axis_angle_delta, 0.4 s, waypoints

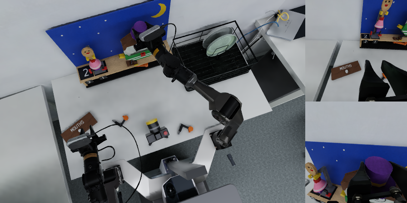R 524 -39 408, 96 26 -8, 26 -96 0, 54. L 215 307 266, 89 5 -45, 5 -100 -1, 31. Camera 23 72 1080, 26 -8 -96, -32 -95 0

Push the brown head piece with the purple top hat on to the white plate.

right position: -2.6 -0.7 0.7; rotation: -0.09 -0.99 0.09 0.8; gripper: 7.5
left position: 0.8 -2.6 -4.3; rotation: 0.31 0.68 -0.66 16.1; gripper: 3.2
